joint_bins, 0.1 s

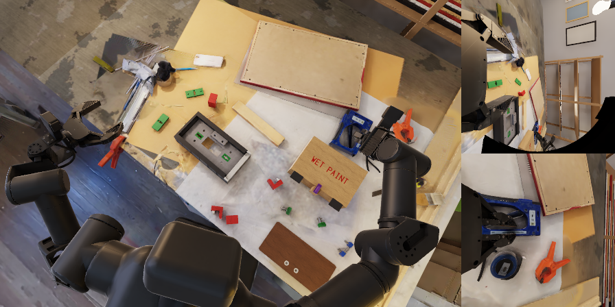R joints 99 -138 -102 -45 -103 51 -24, 675 -415 27, 49 -9 -86, -20 -98 -1, 20. L joints 18 20 59 -138 24 52 -60, 376 444 211, 91 -34 -26, -36 -93 -3, 108. Camera 158 -38 957, 27 9 -96, 36 -93 1

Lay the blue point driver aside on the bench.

128 128 128 128 128 128 128 77 128 128 128 128 128 128 128 255
